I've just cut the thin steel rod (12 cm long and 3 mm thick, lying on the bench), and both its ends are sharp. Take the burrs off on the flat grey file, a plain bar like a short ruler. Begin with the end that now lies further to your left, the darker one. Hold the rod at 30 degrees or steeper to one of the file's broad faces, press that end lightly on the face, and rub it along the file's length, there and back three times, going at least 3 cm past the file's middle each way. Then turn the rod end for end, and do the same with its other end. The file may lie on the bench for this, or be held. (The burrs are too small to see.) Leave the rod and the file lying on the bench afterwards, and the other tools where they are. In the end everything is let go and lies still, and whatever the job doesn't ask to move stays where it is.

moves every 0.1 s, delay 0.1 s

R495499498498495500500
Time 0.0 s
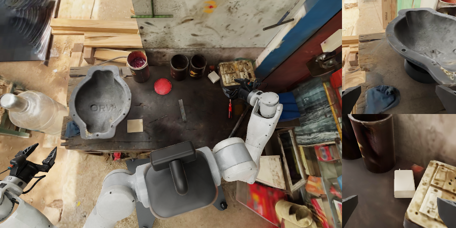C575 R583741356452558566581501558080e590728244 L370707268518556581598499479080e421692174

R491499496495490500500
R480498491490479499495
R471496488486471499495e556460530
R466494487484468497494e558450541
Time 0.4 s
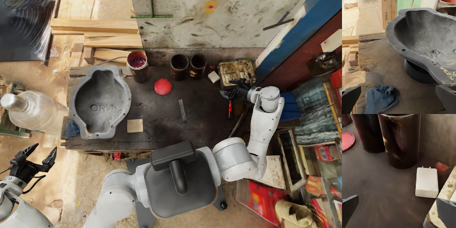C575 R575741352438562547567510574077e598723250 L370707268518556581598499479080e421692174

R465498482482466494500
R466497485485470494500
R469495490488475494500
R471495492491480494500e513459544
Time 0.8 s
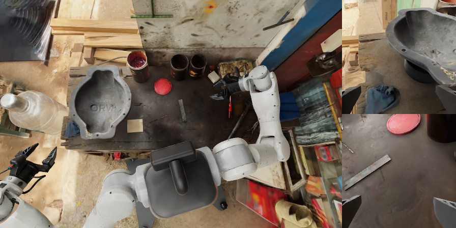C575 R559742343429571499529530591073e614706267 L370707268518556581598499479080e421692174

R476495494494484494500
R476495495495486494494
R474495496495487495494e495476535
R473494497497488495494
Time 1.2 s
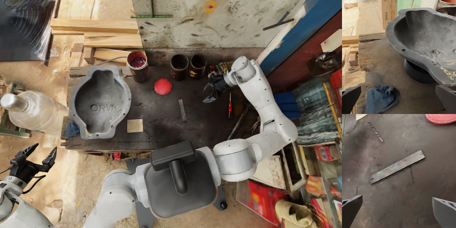C575 R547744337439574472510542590069e615695282 L370707268518556581598499479080e421692174

R473493499498489495500
R465497494498487495500
R459499492498486494500
R450502489500485493495
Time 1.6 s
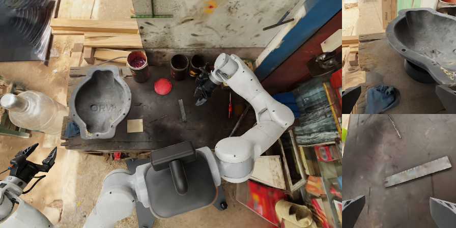C575 R535746332452576457498549587065e609690295 L370707268518556581598499479080e421692174

R445506487502485492495
R441512483506485492495
R441516480509486493500
R446520480513488495500
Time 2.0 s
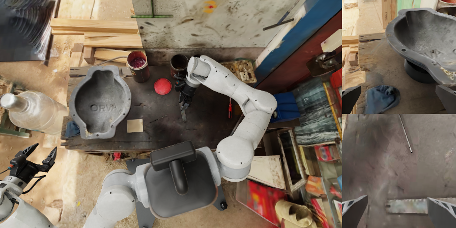C575 R516752326471583453488546588059e595691308 L370707268518556581598499479080e421692174

R451523481516489496500e468504515
R464519483515492498495e478501510
R475512489513494500495
R485508494509496501495
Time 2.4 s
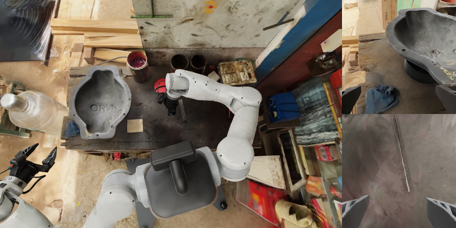C575 R499761320481593469480527594056e584693314 L370707268518556581598499479080e421692174

R490507495506497500500
R493503500506499500500
R495501500505499501500
R498498502
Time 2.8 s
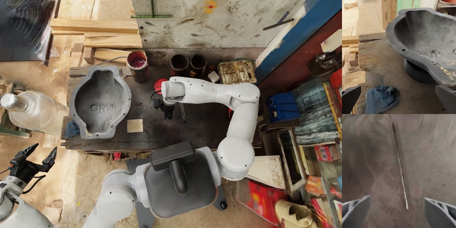C575 R495764318481595477477519595052e582689316 L370707268518556581598499479080e421692174

hold
hold
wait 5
R497502498502498498491
R494503497504497497491
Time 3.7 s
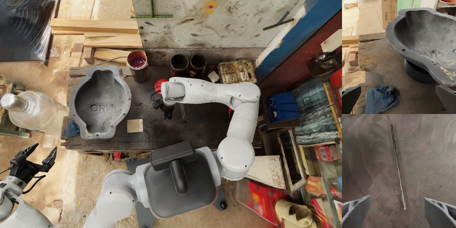C575 R495764318481596478476517596050e580687317 L370707268518556581598499479080e421692174

R486504496509493495486
R481507496513490492491
R480507497514488491487
R480507500514488492491
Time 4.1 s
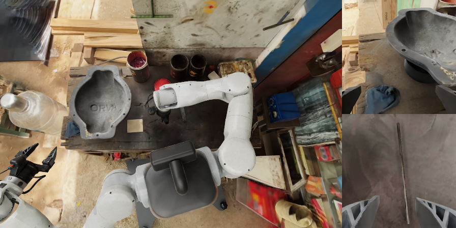C575 R491769316492599488469508595034e569677323 L370707268518556581598499479080e421692174

R487508499509492494486
R493507498506494496490
R497504500503498498495
R499501499
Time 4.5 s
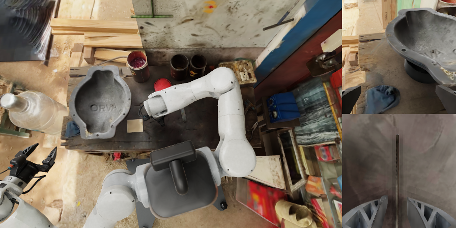C575 R487772316499600500460500592019e555670325 L370707268518556581598499479080e421692174

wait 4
R500501500
hold
hold
hold
R500501499
R500502499
hold
hold
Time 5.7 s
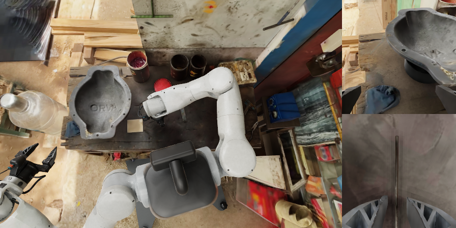C575 R487772316500600500460500592019e554670325 L370707268518556581598499479080e421692174

hold
R500502499
hold
hold
hold
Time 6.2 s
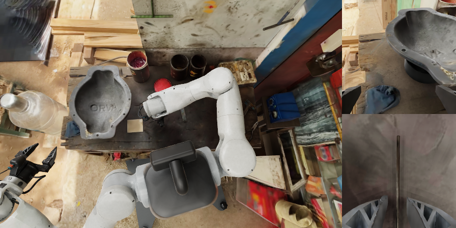C575 R487773315500600500460500592019e554670325 L370707268518556581598499479080e421692174

R500501500
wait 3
R499501501
hold
hold
R500500500
hold
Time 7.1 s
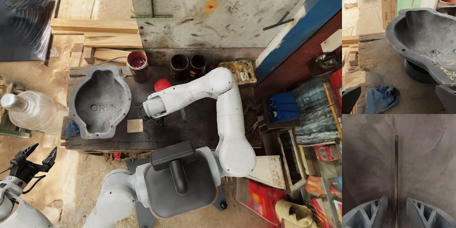C575 R487773316500600500460500592019e553670325 L370707268518556581598499479080e421692174

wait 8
R500501500
hold
hold
hold
hold
R500501500
R500502500
hold
hold
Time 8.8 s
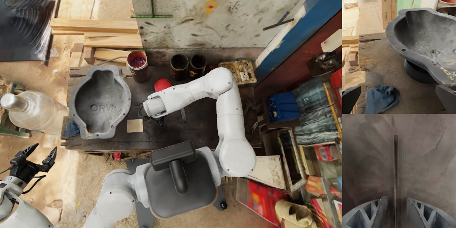C575 R487774316500600500460500592019e553671325 L370707268518556581598499479080e421692174

hold
hold
R500501500
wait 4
R500499500
R501498500
R501497500
R501497500
R501498501
R500499502
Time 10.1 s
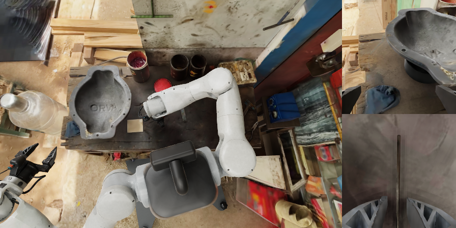C575 R487774316500600500460500591019e553671325 L370707268518556581598499479080e421692174

R500500502
hold
Re496492500
R500500500500500500482e496492500
R500499501500500500482
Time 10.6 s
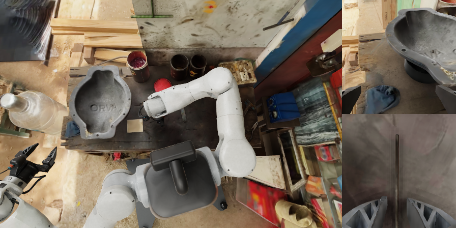C575 R487774316500600500460500592014e553670325 L370707268518556581598499479080e421692174

R500499501500500500493
hold
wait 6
R500496500502496503499
R500493500503492506499
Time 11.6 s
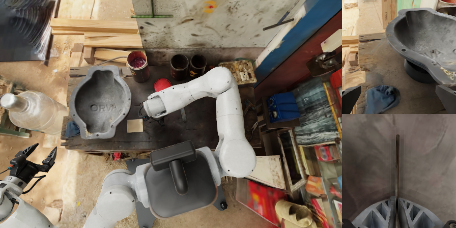C575 R487774316499600500459499591002e553668325 L370707268518556581598499479080e421692174

R502485503505482511499
R503478506507474515499e525460498
R507475510508469516499e530457495
R508474515509467515499
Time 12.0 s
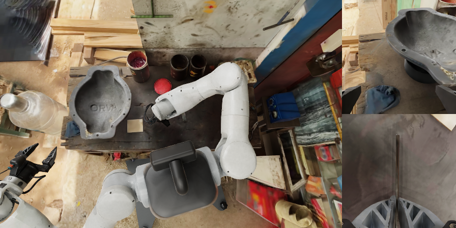C575 R486768315480598503434484574002e560659324 L370707268518556581598499479080e421692174

R511477516508467512499
R512479517509466510499
R514483520511466508499e530485490
R515485521512466507499e528491490
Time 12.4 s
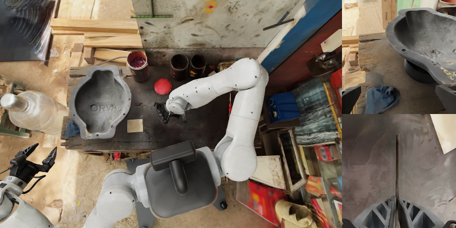C575 R490760320463593499411465528002e571646321 L370707268518556581598499479080e421692174

R517490521513468505499
R516491522515469503499
R515493521516471503499
R514495521517473503499e519500493
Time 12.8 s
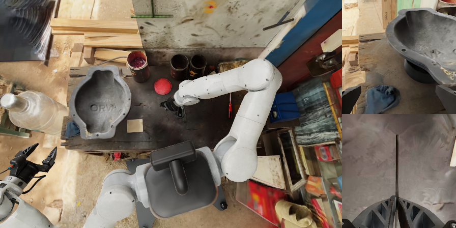C575 R497757327458591497413459475002e579643317 L370707268518556581598499479080e421692174

R514498518518476504499e522505493
R512499516518477506499
R514501513518478506499
R512500514519479508499
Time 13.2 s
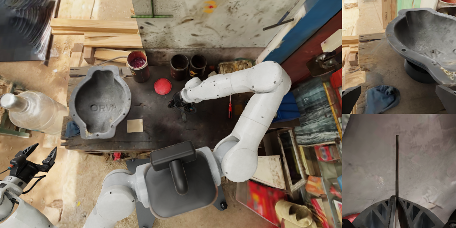C575 R502756334452588505432467434002e586643315 L370707268518556581598499479080e421692174

R511501512519480510499
R510502511519481511499
R509503508515485511499e520516493
R508504505512487510499e517517495
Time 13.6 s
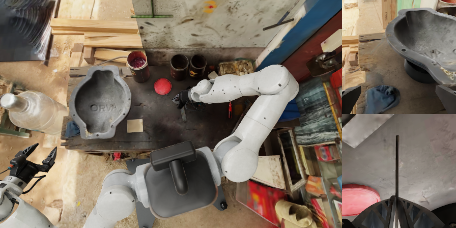C575 R505756339437577512460482410002e592646312 L370707268518556581598499479080e421692174

R506504503508492507499
R505504501504496504499
R501502499501498502499
R502502499
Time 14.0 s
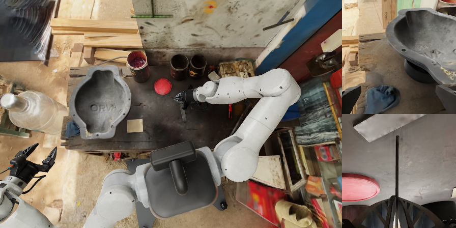C575 R507757341430570513472489405002e596650311 L370707268518556581598499479080e421692174

hold
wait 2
R500503503
R499506506
R498507507
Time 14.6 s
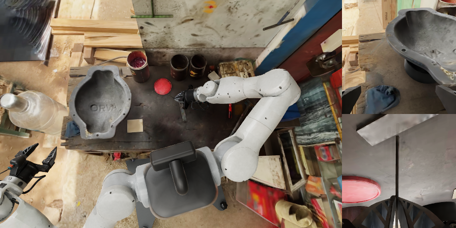C575 R508758342430570512472489405002e596650312 L370707268518556581598499479080e421692174

R498508506
R498507505
R498506503
R498504501
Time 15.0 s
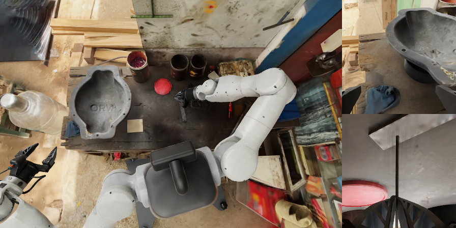C575 R508760345430570513472489405002e594652313 L370707268518556581598499479080e421692174

R498503500
R499501494501500502499
R500501489501500503499
R504502478500500503499
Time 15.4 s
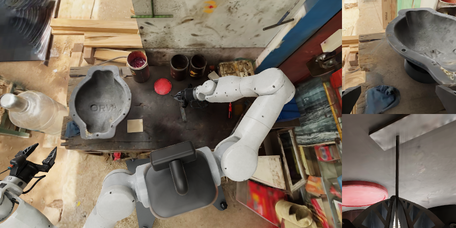C575 R507761344428569513472489405002e594653313 L370707268518556581598499479080e421692174

R506502470
R507501463500500502499
R506499462
R506498464500500503499
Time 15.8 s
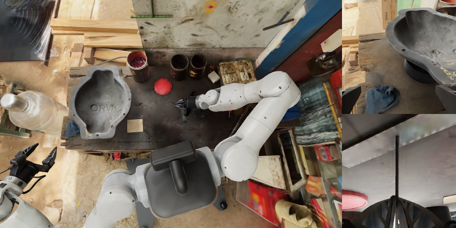C575 R510762332427567514473490404002e599654310 L370707268518556581598499479080e421692174

R505498467e520507485
R503498477501501502499e516507488
R502499485501501503499
R500499497
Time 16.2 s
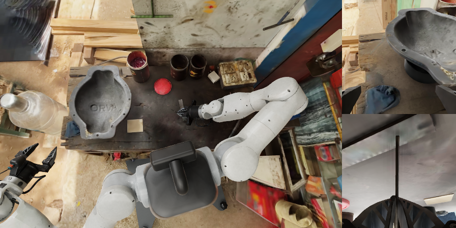C575 R512762320425564514473490404002e604656306 L370707268518556581598499479080e421692174

R498500506
R495500520501500502499
R493500527
R493501533501500501499
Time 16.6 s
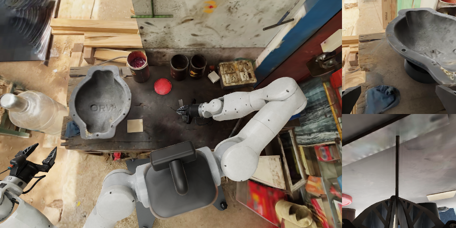C575 R511761325423562515473490404002e604657307 L370707268518556581598499479080e421692174

R492500536501500502499
R492501534
R493502531501499501499
R494502521501499502499
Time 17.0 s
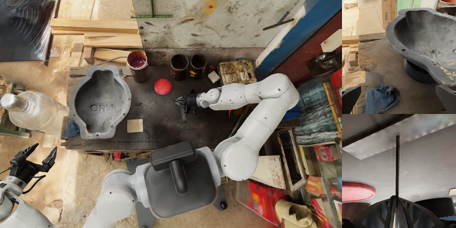C575 R508761339422561516473490404002e599658311 L370707268518556581598499479080e421692174

R496502514e497508503
R499502500
R502501492500500502499
R504501478
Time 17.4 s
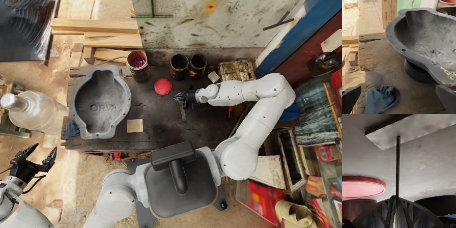C575 R507761344421559516474491404002e598659312 L370707268518556581598499479080e421692174

R506502470500500502499
R507501464
R507500463500501502499
R506498464
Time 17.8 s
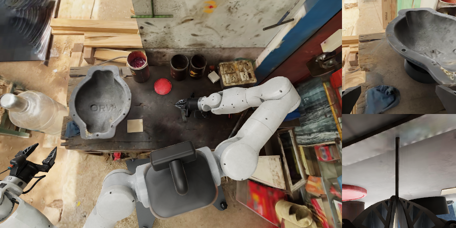C575 R509762331419557516474491404002e602660308 L370707268518556581598499479080e421692174

R505498467500500502499
R503498477501500502499e514507487
R502498485501501503499e511507489
R501500498
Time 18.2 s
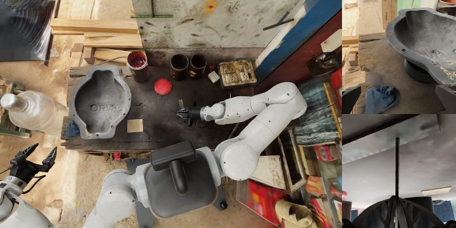C575 R511762320418555517475492404002e607662304 L370707268518556581598499479080e421692174

R499501506500500502499
R495500520
R493500527501500502499
R492500534
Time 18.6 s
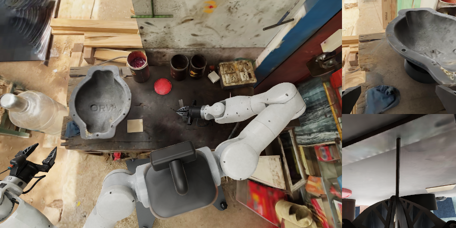C575 R510762325417553518474491404002e607663305 L370707268518556581598499479080e421692174

R492501534
R491500534501499501499
R491500531501499502499e489508509
R494502521e493509505
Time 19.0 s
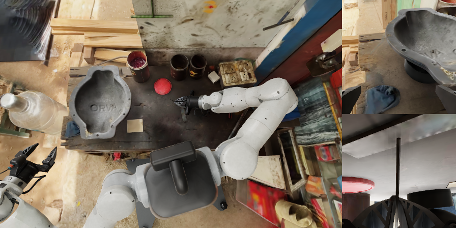C575 R508761339416551518474492404002e602664309 L370707268518556581598499479080e421692174

R497503513500500501499
R499503500500500502499
R500501492
R503502478500500502499
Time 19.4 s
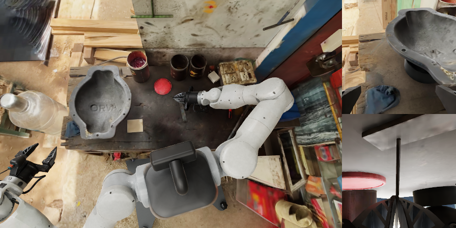C575 R506761344415549519474492404002e600666310 L370707268518556581598499479080e421692174

R506501470
R508501463500500502499
R508500461
R507500464500500502499
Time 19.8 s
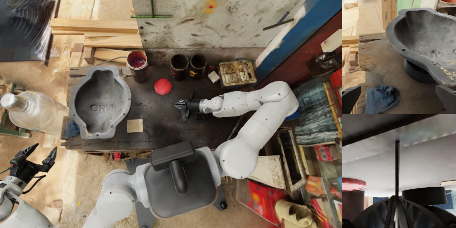C575 R509762331414547519475493403002e605666307 L370707268518556581598499479080e421692174

R506499467
R504500476500501502499e513507486
R503500484e510507489
R501501497500501502499
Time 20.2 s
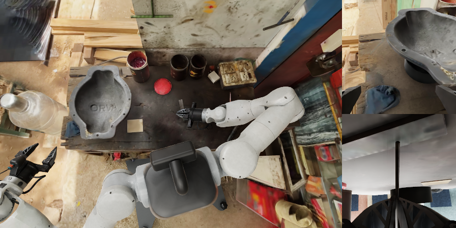C575 R511762320413545519475493403002e609668302 L370707268518556581598499479080e421692174

R499500506
R496500519501500502499
R493500527
R491501533501499502499
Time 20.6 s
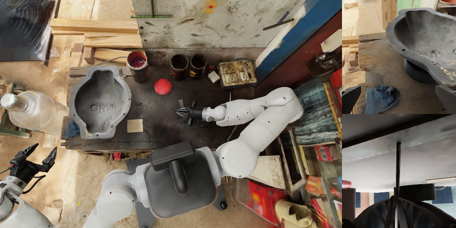C575 R510762325412542520474493404002e608669303 L370707268518556581598499479080e421692174

R491500536
R492501534501499501499
R491500531501499502499e489508508
R493501521e493509505
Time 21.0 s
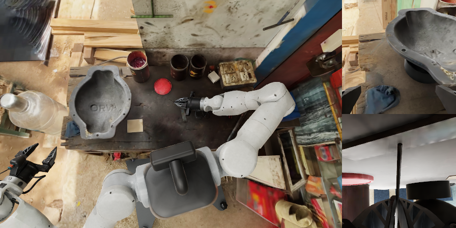C575 R507762339411540520475493403002e603670308 L370707268518556581598499479080e421692174

R497503513501500501499
R498503504
R498501501
hold
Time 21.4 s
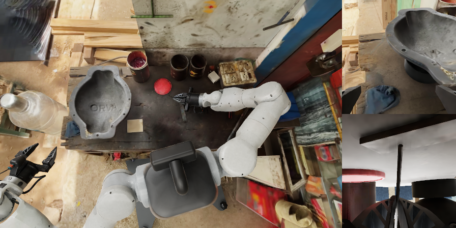C575 R506762344410538520476494403002e601672309 L370707268518556581598499479080e421692174

hold
R499499499496503499499
R500497499492506498499
R502492497484513497499
R502489498477519496499
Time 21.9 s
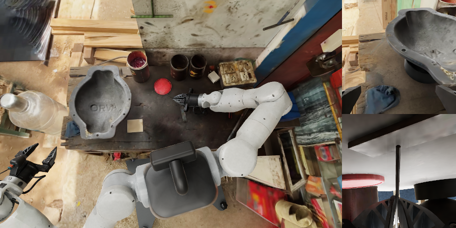C575 R506762343413543523468485406002e602671308 L370707268518556581598499479080e421692174

R502486495473522496499
R502485496472524497499
R501486496473524498499
R502489495474524498499e512500487
